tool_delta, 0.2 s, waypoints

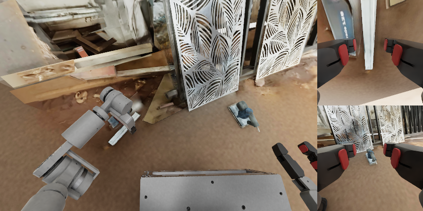R 632 623 30, -4 38 93, 100 0 4, 106. L -208 902 182, -4 100 -7, 75 -1 -66, 106. Camera 941, 2 94 35, 100 -2 0

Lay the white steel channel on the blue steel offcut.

R500500500 L499501501499501500500
